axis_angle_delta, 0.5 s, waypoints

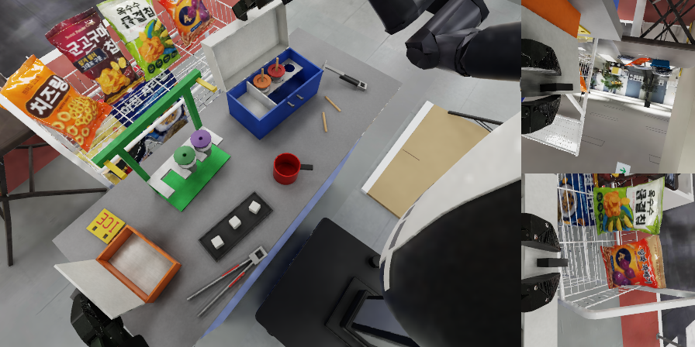R 661 -301 254, 70 -9 -71, -13 -99 0, 29. L 463 421 134, 99 -16 4, -1 19 98, 29. Camera 197 207 704, 26 -33 -91, -79 -62 0

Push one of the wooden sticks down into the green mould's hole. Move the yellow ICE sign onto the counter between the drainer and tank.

right position: -3.0 0.4 3.1; rotation: 0.44 0.90 0.07 1.0; gripper: 3.0
left position: -6.6 1.1 -0.2; rotation: -0.52 -0.76 0.39 0.2; gripper: 3.0
